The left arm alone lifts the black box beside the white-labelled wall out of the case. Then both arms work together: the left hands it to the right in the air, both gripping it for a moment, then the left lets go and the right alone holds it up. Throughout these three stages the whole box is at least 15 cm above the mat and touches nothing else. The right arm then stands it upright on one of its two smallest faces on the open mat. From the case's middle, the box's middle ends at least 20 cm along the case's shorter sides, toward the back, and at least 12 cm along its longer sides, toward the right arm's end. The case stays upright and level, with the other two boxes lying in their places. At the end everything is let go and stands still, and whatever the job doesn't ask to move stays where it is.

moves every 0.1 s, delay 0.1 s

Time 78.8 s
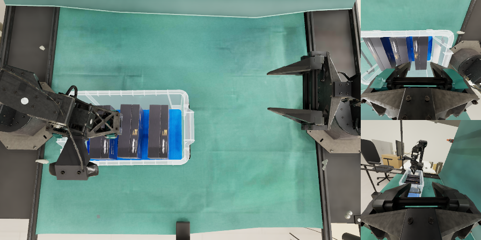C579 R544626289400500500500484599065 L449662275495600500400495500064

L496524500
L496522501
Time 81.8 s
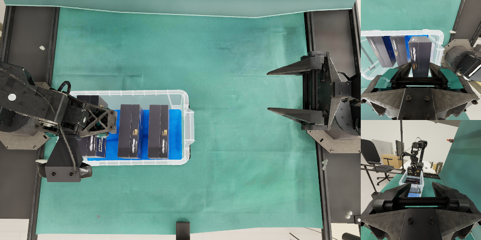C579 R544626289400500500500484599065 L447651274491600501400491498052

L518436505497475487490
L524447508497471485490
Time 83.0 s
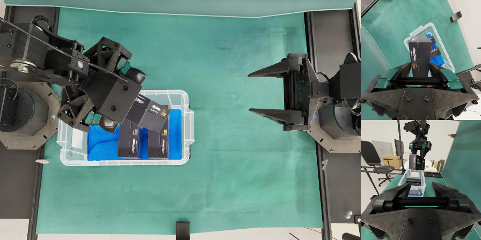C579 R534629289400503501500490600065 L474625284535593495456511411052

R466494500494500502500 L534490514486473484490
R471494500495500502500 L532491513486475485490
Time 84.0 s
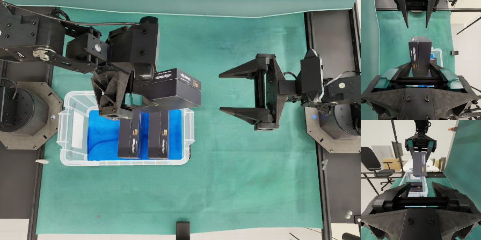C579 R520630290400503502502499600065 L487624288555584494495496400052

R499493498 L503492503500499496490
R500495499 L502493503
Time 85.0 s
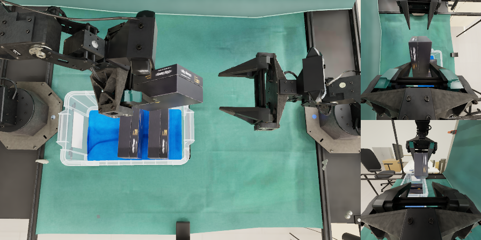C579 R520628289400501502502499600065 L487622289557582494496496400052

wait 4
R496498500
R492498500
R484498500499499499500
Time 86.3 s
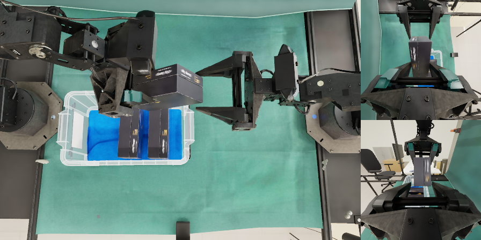C579 R508625289400502500500499600065 L487622289557582494496496400052

R472502502
R480501502
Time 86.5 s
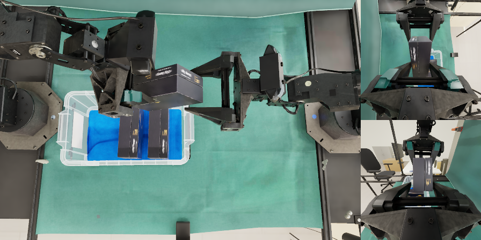C579 R501626289400503500500499600065 L487622289557582494496496400052

R486500502
R493499502
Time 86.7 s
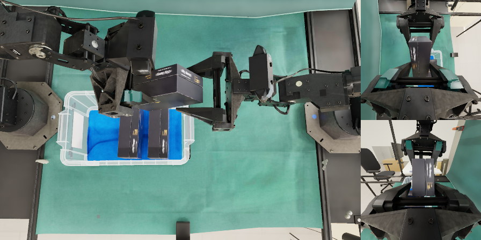C579 R498626288400503500500499600065 L487622289557582494496496400052

R497501502
R500501502500500500475
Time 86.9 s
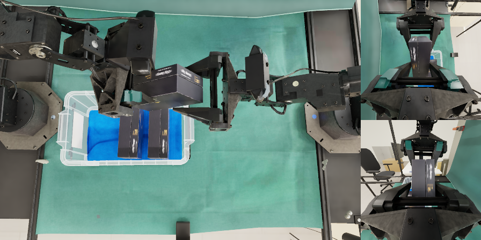C579 R496626288400503500500499600065 L487622289557582494496496400052

R500500502500500500475
R500499502500500500485
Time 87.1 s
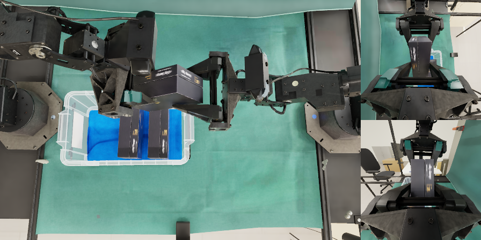C579 R496626289400503500500499600053 L487622289557582494496496400052

R500500501500500500489
R500500501500500500489
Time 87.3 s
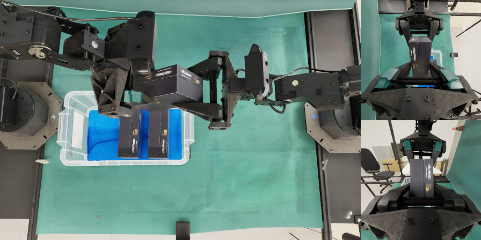C579 R496626289400503500500499600052 L487622289557582494496496400052

R500500500500500500489
hold
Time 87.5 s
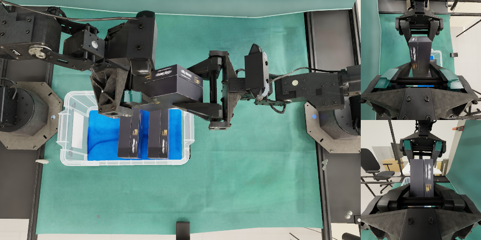C579 R496626289400503500500499600052 L487622289557582494496496400052

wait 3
L500500500500500501514
L500500500500500501513
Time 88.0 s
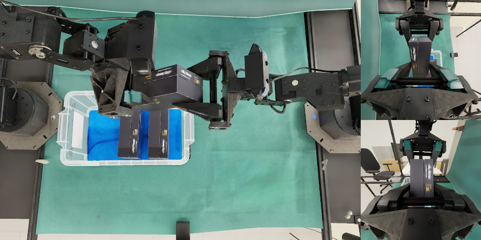C579 R496626289400503500500499600052 L487622289557582494496496400052

L501500500500500500510
L500502500
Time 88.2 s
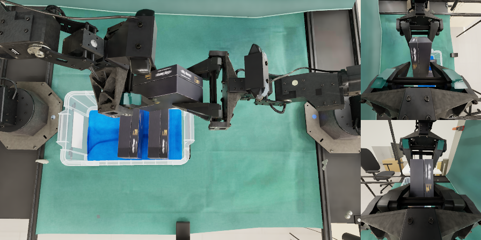C579 R496626289400503500500499600052 L488622289557582495496496400063

L500503500
L500503500
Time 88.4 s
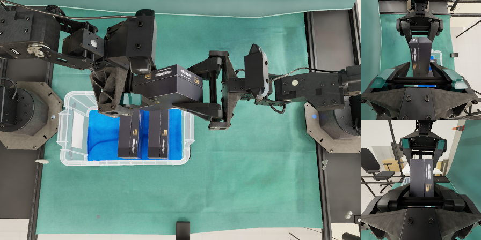C579 R496626289400503500500499600052 L488622289558582495496496400063

L500503499
L495496499
L490488499
R504500494500499498490 L481475499
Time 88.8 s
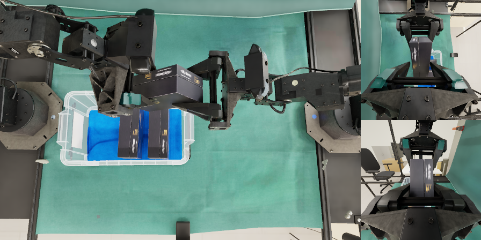C579 R496626289400503500500499600052 L487622289557582494496496400063

R508500488500497496490 L475463500
R519499470500493491490 L474462500
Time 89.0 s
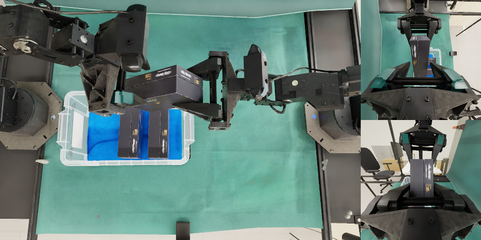C579 R497627289400505500500499600052 L483617289556582494496496400063

R529498456501489487490 L476465501
R537501442502485483490 L483475501
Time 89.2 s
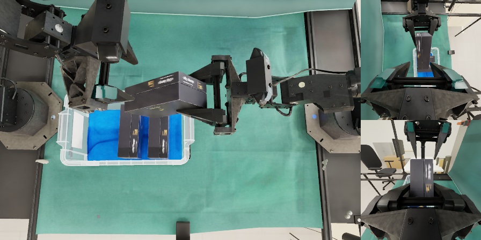C579 R499626284401510496496499600052 L479611289557582494496496400063

R541503437503483480490 L489483502
R543504435504482479490 L495490501
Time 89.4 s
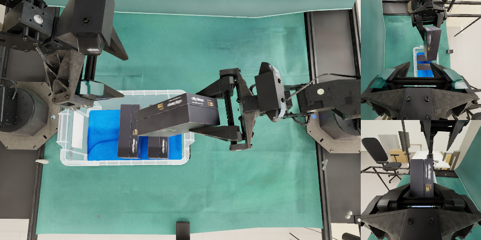C579 R505626273403521487487499599052 L476607289557582494496496400063

R543503436505482480490 L498495501
R542501437506481482490 L499497501
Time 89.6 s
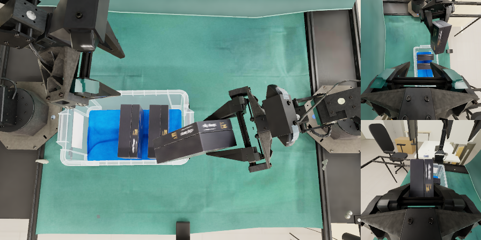C579 R513628262409534477476499597052 L475606289557582494496496400063

R541504438507480482490 L499498501
R540514440508480482490
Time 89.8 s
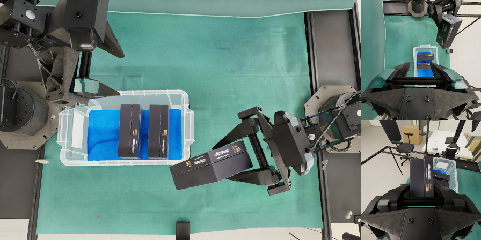C579 R520629251417546469464499593052 L475606289557582494496496400063

R538523442509481482490
R533540449511484482490
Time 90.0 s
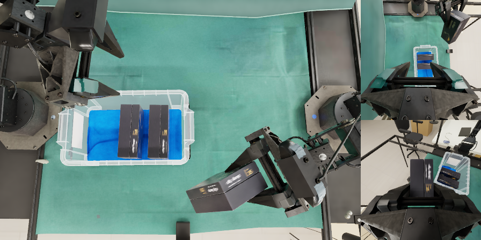C579 R525630243424553463456499590052 L475605289557582494496496400063

R529551456512486483490
R521558469511490484490
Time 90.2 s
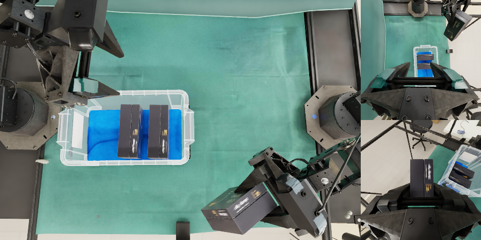C579 R532639232437566459445498583052 L475605289557582494496496400063

R515562479511493484490
R509559489509496488490
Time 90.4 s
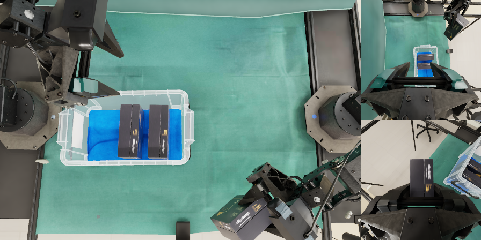C579 R536649226446574460439499580052 L475605289557582494496496400063

R506555495507497491490
R505542498504498495490
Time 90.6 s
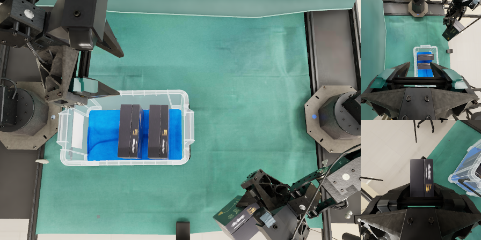C579 R536658225452580463438499578052 L475605289557582494496496400063

R505532500502499497490
R504519500
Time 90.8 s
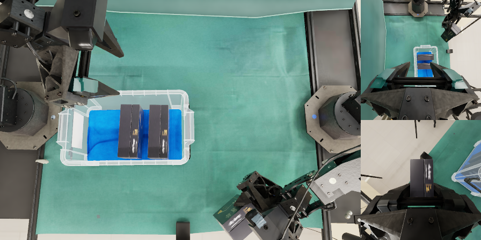C579 R537665224455582465437499578052 L475605289557582494496496400063

R504510500
R504506501
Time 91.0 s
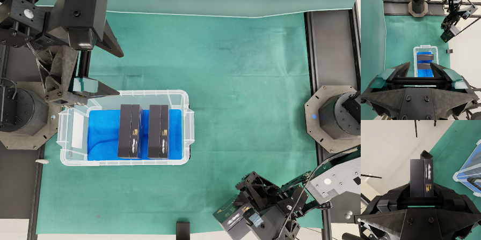C579 R537667224455582465438499578052 L475605289557582494496496400063

R505504501
R505505501
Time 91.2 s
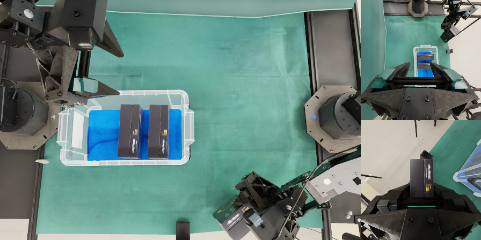C579 R537667224455582465438499578052 L475605289557582494496496400063

R503503501
R502501500
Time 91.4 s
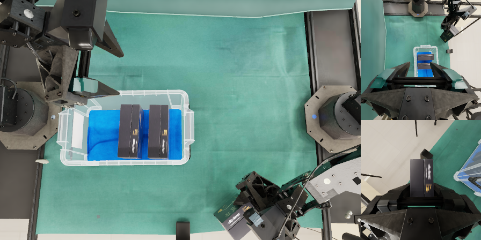C579 R537668224455582465437499578052 L475605289557582494496496400063

hold
hold
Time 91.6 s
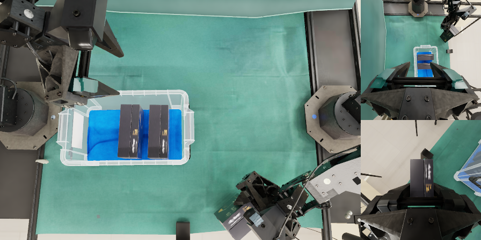C579 R538668224456582465437499578052 L475605289557582494496496400063

hold
R500502499
R500505498
R500510499
R500514499
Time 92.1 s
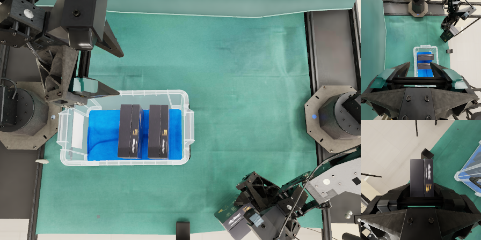C579 R538669224456582465437499577052 L475605289557582494496496400063

R500514499
R500514500
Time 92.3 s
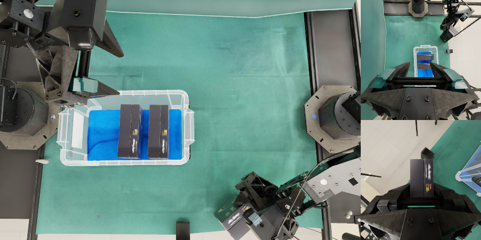C579 R538672224456582465437499577052 L475605289557582494496496400063

R500513500
R500513500
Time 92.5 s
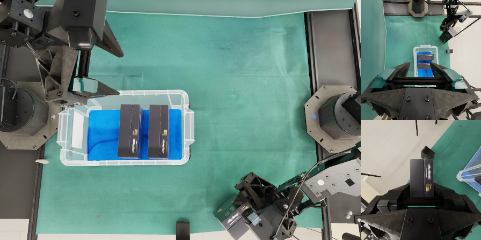C579 R538674224456582465437499577052 L475605289557582494496496400063

R500511500
R500509500
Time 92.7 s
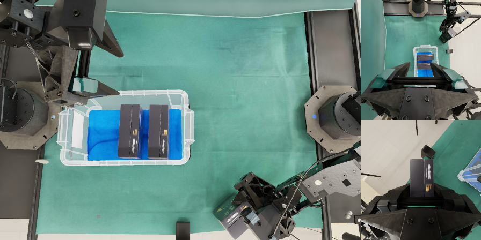C579 R538675224456582465437499577052 L475605289557582494496496400063

R500505500
R500505501
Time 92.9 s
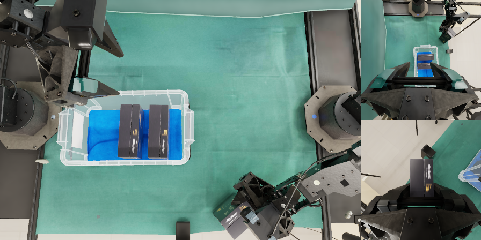C579 R538676224455582464437499577052 L475605289557582494496496400063

R501504501
R501504501
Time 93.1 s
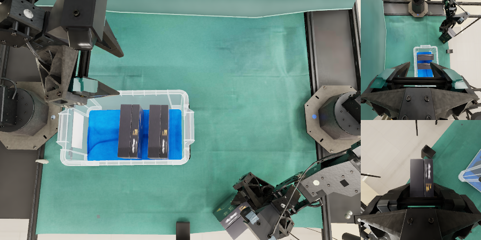C579 R537677223455582464437499577052 L475605289557582494496496400063

R501504501
R501504501
R501504502
R501504502
R501502501502501499514
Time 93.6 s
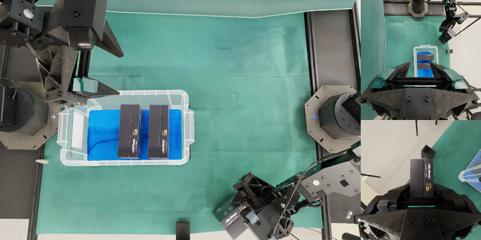C579 R537677223455582464437499577052 L475605289557582494496496400063

R500500500502501499514
R500500499501500499510
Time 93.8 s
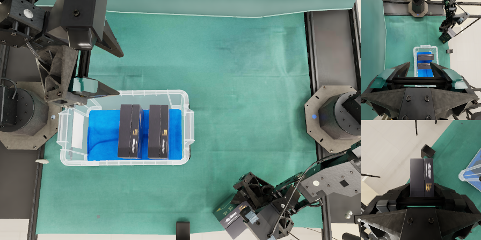C579 R538677224455582465437499578059 L475605289557582494496496400063

R498497498
R500490501
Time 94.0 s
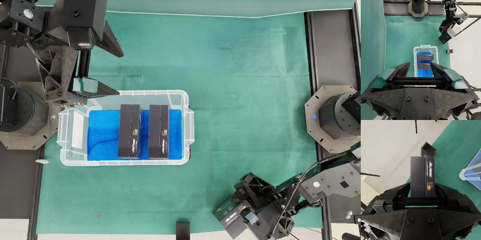C579 R538678224456583466437499578064 L475605289557582494496496400063

R503484503
R510472508
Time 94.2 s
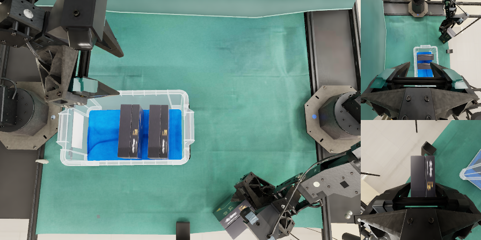C579 R539677224457584466437499578064 L475605289557582494496496400063

R515463513
R518460515
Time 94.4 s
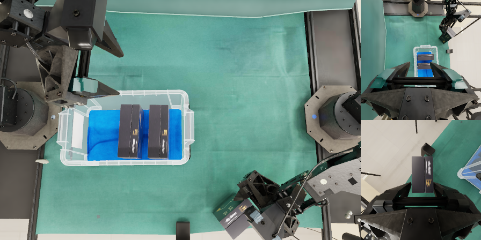C579 R540674225456583466437499578064 L475605289557582494496496400063

R518462515
R514471511
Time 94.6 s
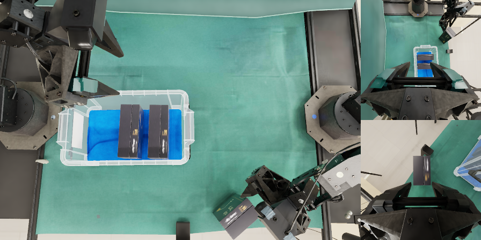C579 R544666228456583466437499578064 L475605289557582494496496400063

R511479508
R506489504
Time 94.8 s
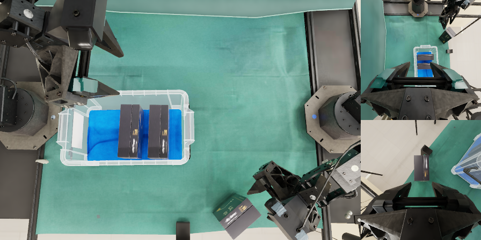C579 R546661230456583466437499578064 L475605289557582494496496400063

R503494501
R500497500
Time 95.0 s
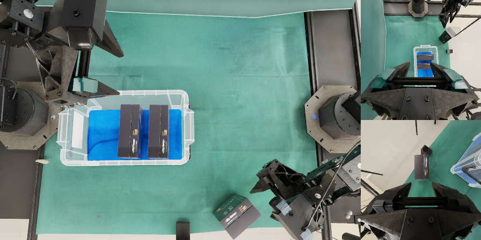C579 R547660231456583466437499578064 L475605289557582494496496400063

R500498500
hold
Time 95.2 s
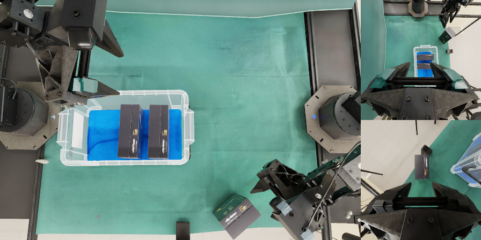C579 R547660231456583466437499578064 L475605289557582494496496400063

R500498500
R500497500
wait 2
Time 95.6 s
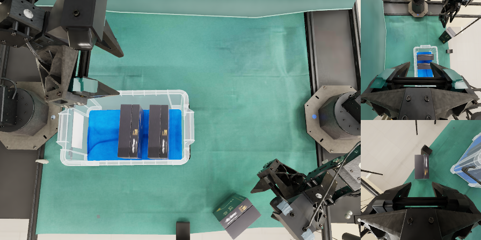C579 R547660231456583466437499578064 L475605289557582494496496400063

hold
hold
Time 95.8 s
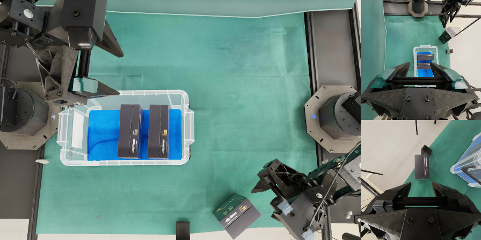C579 R547659231456583466437499578064 L475605289557582494496496400063

hold
hold
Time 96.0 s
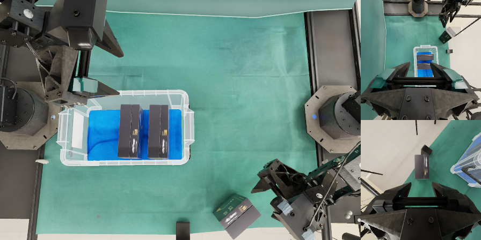C579 R547659231456583466437499578064 L475605289557582494496496400063

hold
hold
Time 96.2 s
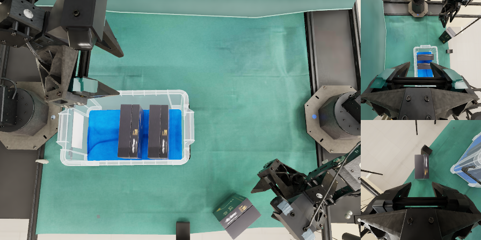C579 R547659231456583466437499578064 L475605289557582494496496400063

hold
hold
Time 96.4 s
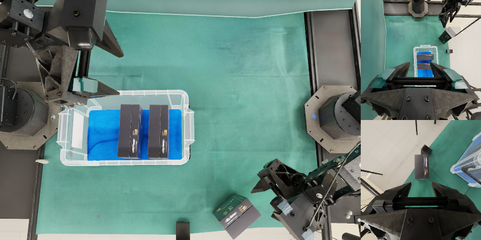C579 R547660231456583466437499578064 L475605289557582494496496400063

hold
hold
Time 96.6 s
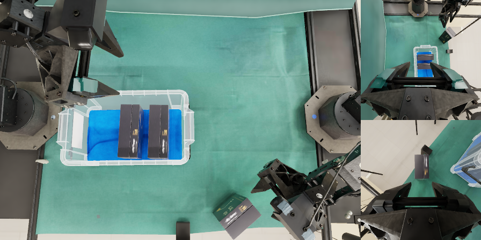C579 R547660231456583466437499578064 L475605289557582494496496400063

hold
hold
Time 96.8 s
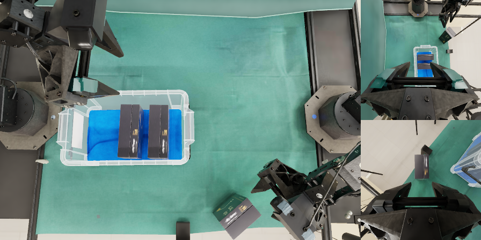C579 R547659231456583466437499578064 L475605289557582494496496400063

done
